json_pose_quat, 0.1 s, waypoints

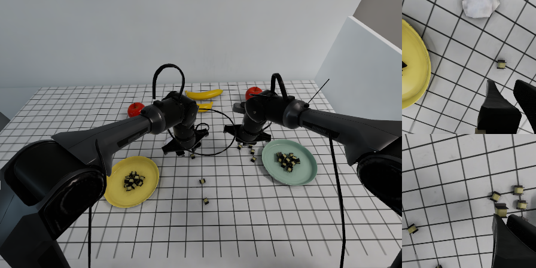R 401 -93 76, 28 7 -96, -19 -97 -13, 12. L 362 92 80, 17 3 -99, 45 -89 5, 29. Camera 28 33 583, 63 2 -78, 0 -100 -3
{"right": {"position": [0.401, -0.093, 0.076], "rotation": [0.052, -0.984, 0.102, -0.136], "gripper": 0.012}, "left": {"position": [0.362, 0.092, 0.080], "rotation": [0.005, 0.969, 0.230, 0.086], "gripper": 0.029}}

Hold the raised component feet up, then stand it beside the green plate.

{"right": {"position": [0.389, -0.111, 0.040], "rotation": [-0.002, -0.990, 0.114, -0.078], "gripper": 0.000}, "left": {"position": [0.363, 0.093, 0.081], "rotation": [0.004, 0.968, 0.236, 0.088], "gripper": 0.030}}
